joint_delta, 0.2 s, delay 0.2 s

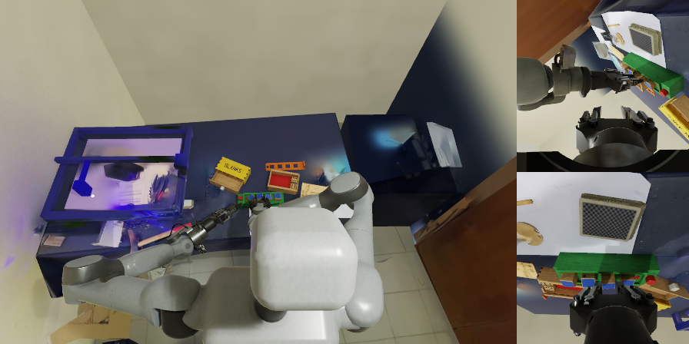R joints 18 76 -94 98 -56 -22 -69, 520 21 66, 69 0 -73, -4 100 -5, 27. L joints 23 -21 62 -103 71 24 -32, 433 114 184, 63 -78 -6, 44 42 -80, 45. Camera -87 24 1347, 50 0 -86, -1 -100 -1

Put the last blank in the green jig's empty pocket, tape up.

R489489505505489502500473 L500500500500500500500501
